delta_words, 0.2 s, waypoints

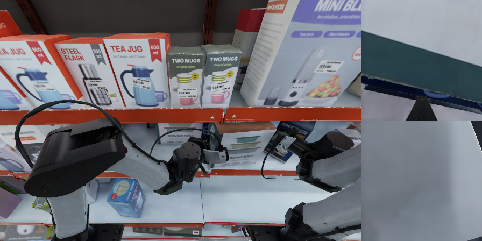R 349 369 396, -55 -4 84, 33 -93 18, 0. L 104 396 366, 51 5 86, 26 94 -21, 0. Camera 883, 0 64 77, 100 1 0

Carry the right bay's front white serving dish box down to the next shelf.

R left 6 near 1 ccw 1 L left 6 up 12 near 2 tipaway 2 cw 3 tipleft 1
